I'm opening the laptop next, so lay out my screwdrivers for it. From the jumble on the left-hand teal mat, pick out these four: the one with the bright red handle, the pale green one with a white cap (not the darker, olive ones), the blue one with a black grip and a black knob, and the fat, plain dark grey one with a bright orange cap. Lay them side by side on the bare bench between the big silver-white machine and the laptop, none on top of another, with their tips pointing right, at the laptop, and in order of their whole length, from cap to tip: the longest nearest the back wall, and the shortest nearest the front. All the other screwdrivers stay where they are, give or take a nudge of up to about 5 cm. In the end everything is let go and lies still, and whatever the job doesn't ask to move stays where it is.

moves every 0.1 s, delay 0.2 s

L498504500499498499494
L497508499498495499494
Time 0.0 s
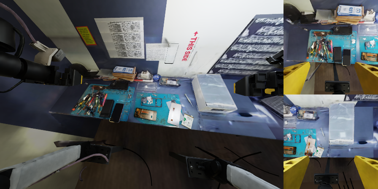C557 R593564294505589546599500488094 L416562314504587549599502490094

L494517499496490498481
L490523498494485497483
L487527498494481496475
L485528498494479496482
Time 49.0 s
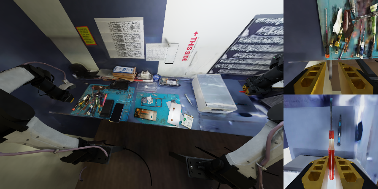C557 R654612320523597505488507401009 L366617318497600498597502477024

R516518502497502498491 L494526493495500497500
R515516501497502498491 L496527492495500496500
R514514501498502498491 L497525491495500496500
R514513501498502498491 L499526490495500496500
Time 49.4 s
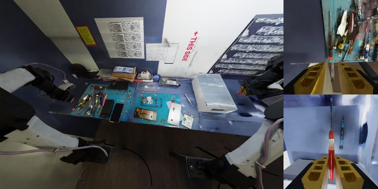C557 R656616321522597504488507401009 L364619320496600500597504477024

R514513501498502497491 L500528489494500496500
R514514501498502498491 L501529489494500496500
R513514499498502498491 L501527489494499495500
R512512498498502498491 L501526489494499495500
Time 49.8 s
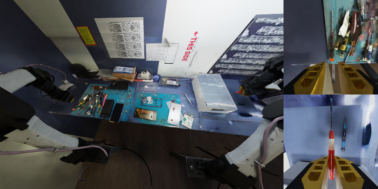C557 R657618323523597505488508401009 L364620320495600501597505476024

R511510497497502498491 L501524489494499495500
R509510495496502499491 L500523489494499496500
R509510495497502499491 L501523489494499496500
R509509495497502499491 L501523489494499496500
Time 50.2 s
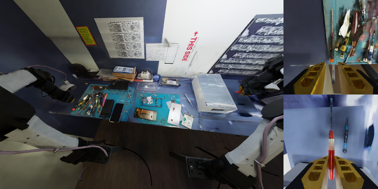C557 R658619323524597505488508401009 L364621320496600500597504476024

R509509495497502499491 L501518491495500496500
R508508496497501499491 L500510495497500498500
R505505497 L500503498
R502500499 L500501499
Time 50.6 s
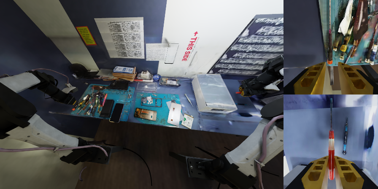C557 R659621322524597503486506401009 L364626317499600495597499477024

R500497500
hold
hold
hold
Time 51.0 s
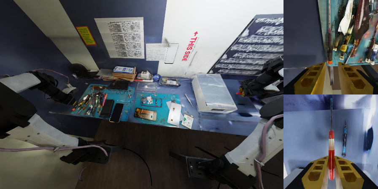C557 R660621322525597502486506401009 L364627317500600495597499477024

hold
R500503500 L499503499
R500507501 L499506498
R499517500 L498512495500501500500
R499526499 L497516493
R496524495 L498513493
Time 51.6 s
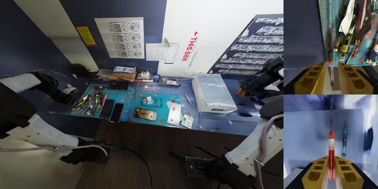C557 R661622323526596504486507401009 L363628317499600496597500477024

R496519496 L499511495
R497517498 L499510497
R497518497 L499510497500502500500
R496517496 L500509497
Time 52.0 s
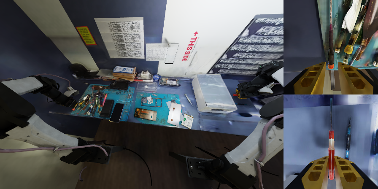C557 R661628323525597503486507401009 L363633315499600496597500476024

R496515496 L500508498
R496514496 L500507499
R497513497 L500507499
R497513497 L500508500
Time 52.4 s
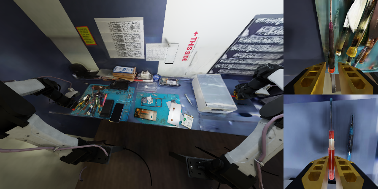C557 R661632323525597503486506401009 L362636314499600496597500475024

R497513496 L500506500
R496513496 L500505499
R496513496 L500504500
R496512496 L500502500
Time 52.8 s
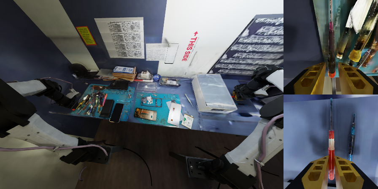C557 R661633323526597503486507401009 L362638314499600496597500475024

R496511496
R497509496
R497509496
R496509496
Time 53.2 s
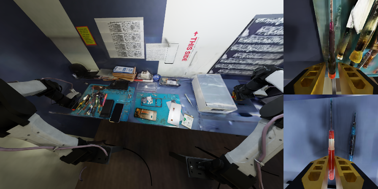C557 R661634323526597503486507401009 L362638315499600496597500475024

R497509496
R497507497
R499503499
R499502499
hold
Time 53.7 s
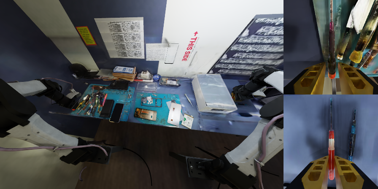C557 R660636322525597502486506401009 L362638315499600496597500475024

hold
hold
hold
R500500501500500500519 L501501500500500499475
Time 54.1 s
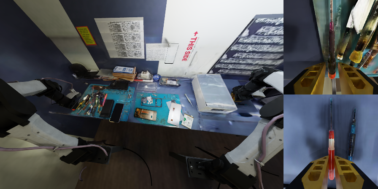C557 R660636322524597502486505401009 L362638315499600496597500475024

R500500500500500500519 L500500500500500499475
R500500501500501500514 L501500499499499499489
L501500499499499499489
L501500500500500499489
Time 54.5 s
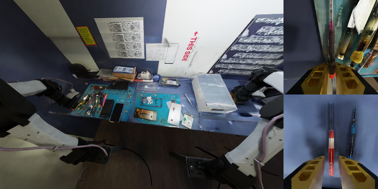C557 R660636322524597502486505401026 L362638315498600496597500475011

hold
R500498501 L500499500
R501496501 L500498501
R501492502 L499493502
R502488503 L498488503
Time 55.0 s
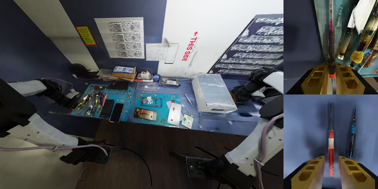C557 R660636322524597501486505401026 L362638315499600496597500475011

R503481504 L498476503
R503476504 L496464505
R501466502 L498452509504500504490
R499458500 L501443510506500505490
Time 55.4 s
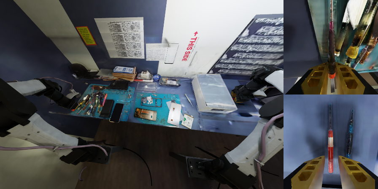C557 R659633321523597500486504401026 L364635312503599490597495475011

R496450498503500498500 L510442511507500506490
R494442496504500497500 L516441514509499507490
R490436494505500496500 L524449516509499506490
R489428494508500494500 L528458515509499504490
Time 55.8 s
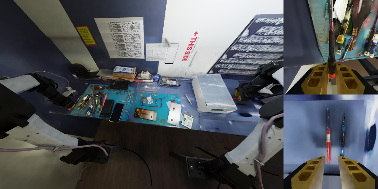C557 R657626319520598496486499401026 L367625311505599488597493475011

R491434497509501494500 L522466513508498503490
R485440495508500496500 L528470510508497500490
R479448494507499498500 L535473509508496497490
R470457498510496502500 L543473509508496495490
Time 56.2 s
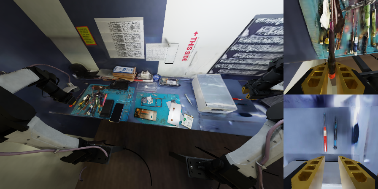C557 R655612315522598499486502401026 L374619313504599489597493475011

R460464501512494505500 L548475508508496494490
R453473503514491509506 L549477507507496493490
R452478507515490510506 L549477506506496492490
R451481508515489511506 L548477505506496492490
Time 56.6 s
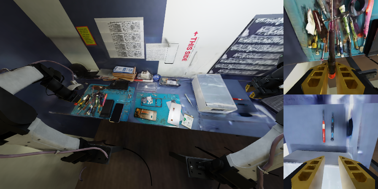C557 R646604314518598506489508401029 L387616315511599491596487477011

R450481508516488511500 L548477505506495491490
R449481508517487511500 L549477505506495491490
R448480508517487512500 L550477505505495491490
R448480508516487512505 L550478504504496490490
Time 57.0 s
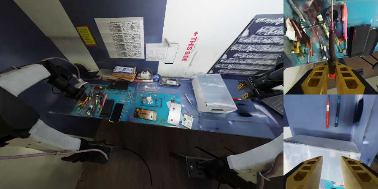C557 R634603315507598518496518402035 L401614316520598492595479479011

R448480508516487512505 L550478503504496489490
R448481507516487512505 L550478503504496489490
R448480507517487512500 L550477502504496489490
R448480506517487512500 L551476501503496489490
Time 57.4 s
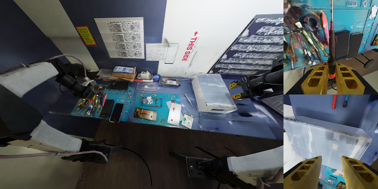C557 R621602316494595530503530405041 L415612318530595491593469482011

R448480505517487512500 L550476501502496488490
R447480505517487513506 L550476501502496488490
R447481505516487513506 L550476502502496488490
R447480504516486513500 L551476502501496487490
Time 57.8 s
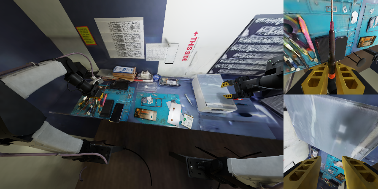C557 R608601318481589541508543410045 L430610318539591489590460484011

R447480503516486513500 L551476503501496487490
R447480502516487513500 L550475505501496487490
R447480502516487514500 L550476506500497487490
R447480500516487514500 L550476509501497487490
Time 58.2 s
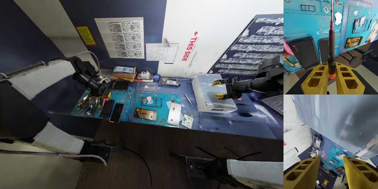C557 R595600320467581548513555417047 L444607316548586484586450488011

R448480499515488515500 L551478509500497486490
R447479498514488515500 L551478507498498486490
R447479498514488516500 L551477507498498486490
R448480497513488516500 L551477507498498486490
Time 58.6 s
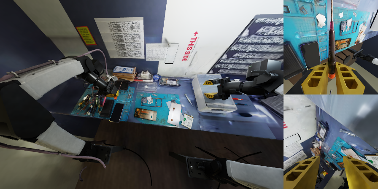C557 R582599322453570554516567428047 L458605317557580482581441492011

R448480495512488516500 L551476506497498486490
R448480494512488516500 L551476505496499486490
R448480493511487516500 L551475505496499486490
R449481492510487516500 L551475504496499486490
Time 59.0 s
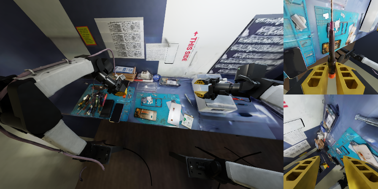C557 R568597325441556558515578440047 L472603319564573477574433496011

R450482491510487516500 L551474503495500486490
R451483489509487516500 L551474502494500487490
R451483488508487516500 L551474502494500487490
R452484488507487516500 L550474502494501487490
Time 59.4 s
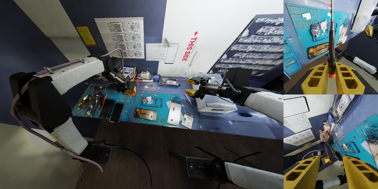C557 R555595327429540558512588454047 L486601320571565472568426501011

R453487488505486516500 L550473501493501487490
R457494489501488514500 L549473501493501487490
R462502490497489511500 L545473499493501488490
R471503491496492508500 L535474498494501489490
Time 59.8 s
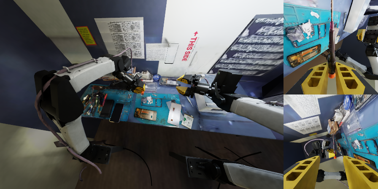C557 R541590327419522555505595470047 L501600321576556467561421506011

R478502493496494506500 L530474498495501490490
R482501495497495504500 L527475498497502491490
R484501496497496503500 L526476498498502492490
R486500497499497502500 L523477497499502492490
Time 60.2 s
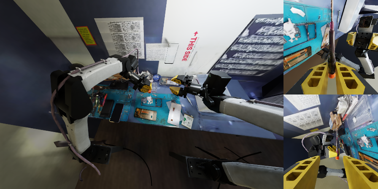C557 R534591328416518550501595468047 L509598322579549463557419513011

R488497498 L520478497499502492490
R490497498 L517478496500502493490
R491497499 L516478497500502493490
R491497499 L517478496501502493490
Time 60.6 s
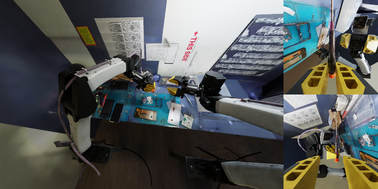C557 R532592328415518549500594467047 L513597322580546461555418515011

R491496500 L517478497501502493490
R491494500 L515479496500502494490
R493493499 L513479496501502494490
R494492499502498501500 L510480496502502494490
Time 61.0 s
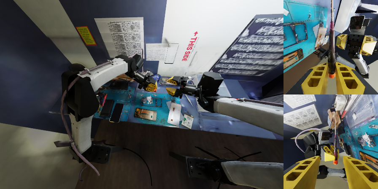C557 R530594328415518549500594465047 L516597322581544461553417517011

R494491499502498501500 L509480496502502494490
R494491499502498501500 L509480496503502495490
R494491499502498501500 L508480496503502495490
R496491499502498501500 L507483496502502495490
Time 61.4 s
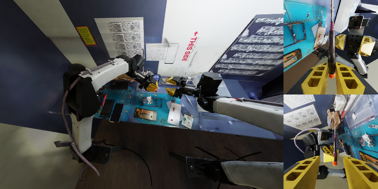C557 R530594328415519549500594465047 L517596322581543460553417517011

R497492500 L504487497502501497490
R498493500 L501490499
R499495499 L500492499
R499496499 L500493499
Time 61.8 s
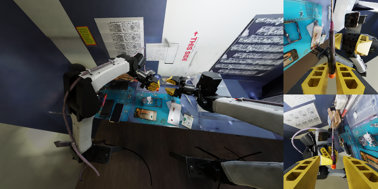C557 R529593328414518549500594466047 L519594321582541459550415516011

R499497498 L499493499
R499497498 L499494499
R500498499 L499494499
R500498499 L499494499
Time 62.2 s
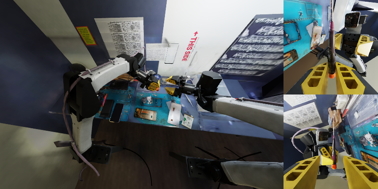C557 R529593328414517548500594466047 L519593322582541459550415516011

R500498499 L499495499
R500498500 L500498500
hold
hold
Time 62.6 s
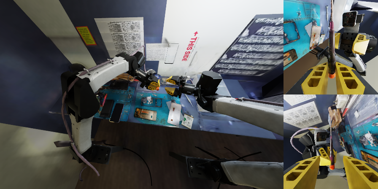C557 R529592328414517548500594466047 L519591321582541460550414514011

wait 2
L500502500
L500502500
L500502500
L500502500
L500502500
L500502500
hold
L499502500
L499502501
R498501501
R496501502
R491502506501500499500
R487504509
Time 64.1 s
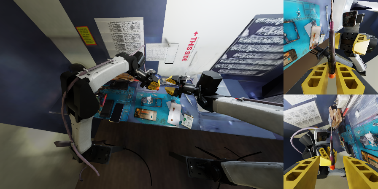C557 R528592328414517547500594467047 L519591321582541460550414514011

R491507509
R492514511498502499500
R493519512497503499500
R491519512497503499500
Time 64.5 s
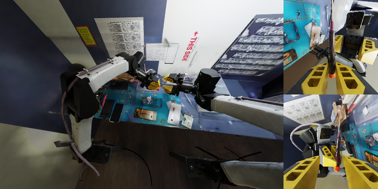C557 R524588329412514546501596472047 L519591321582541460550414514011

R495518510496503499500
R496517510496503499500
R496517510496503499500
R494517510496502499500
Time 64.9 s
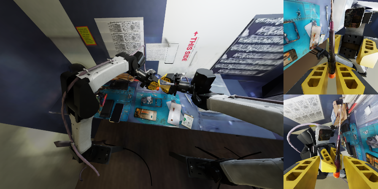C557 R521589330412514546501596473047 L519591321582541460550414514011

R496517509495502499500
R497517509496503499500
R498517508496503499500
R499518507496503499500
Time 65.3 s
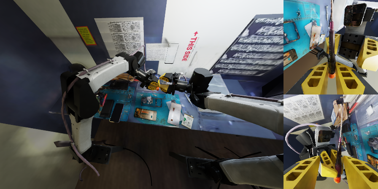C557 R519589332412514546501596473047 L519591321582541460550414514011

R500517507495503499500
R501517507496503499500
R501517506496502499500
R501517506496502498500
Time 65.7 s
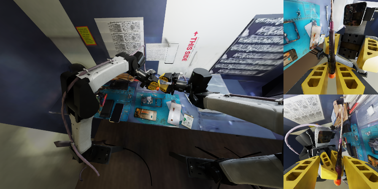C557 R519590332412514546500596473047 L519591321582541460550414514011

R501514504496502499500
R501507503
R500504501
R500503500
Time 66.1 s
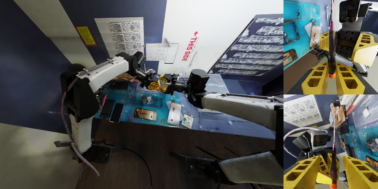C557 R519593333413516547501595470047 L519591321582541460550414514011

hold
R499501500500500500460
R499501500500500500460
R499501500500500500474
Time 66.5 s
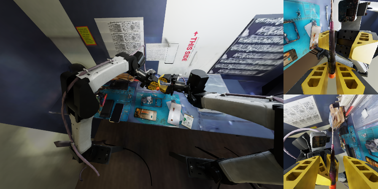C557 R519594333414516548501595469025 L519591321582541460550414514011

R499499500500500500489 L500502499
R500499500500500500490
R500499500500500500490 L500502499
L500502499
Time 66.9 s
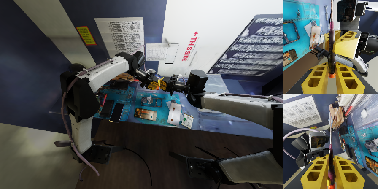C557 R519594333414517547501595469010 L519591321582541460549414514011

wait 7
L500501500499500500522
L500501500499500500522
L500501500500500500517
hold
hold
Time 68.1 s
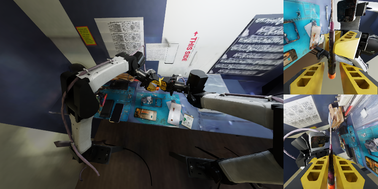C557 R519594333414517547501595468010 L519592321582541460550414514032

hold
R504498498 L498498502
R508498496 L495496503
R518497492 L489493506
R526496488499501499490 L484490509
R537497487497503496490 L478489514504500499500
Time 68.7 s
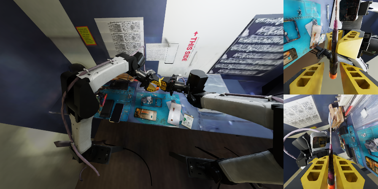C557 R519594334414517548501595468010 L518592320581541458552416517032

R542497487497505494490 L472492516506500500500
R544498489498506493490 L470498514508500503500
R544501490497506492490 L469503511510500505500
R544503492496506491490 L467506508510500508500
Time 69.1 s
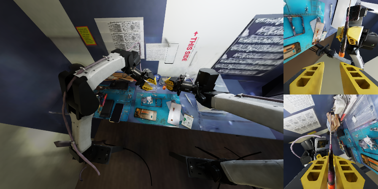C557 R532593332419525553502592460010 L510590322580543459554418519032

R543499495498507490490 L465506506509499509500
R544491500501507490490 L462506503509499510495
R545488502502508489490 L461501501510499511495
R546490502502508488490 L460495500511499511500
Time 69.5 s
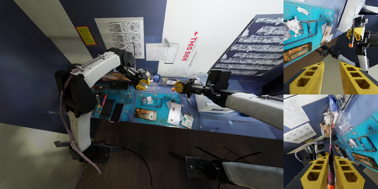C557 R546597329426539555505584447010 L500596325576552461562423517031

R546492502501508488490 L460494500511499511500
R547493502500508488490 L460496499510499511500
R547493502499508487490 L460499499509499512500
R547495502498508487490 L459500499508499512495
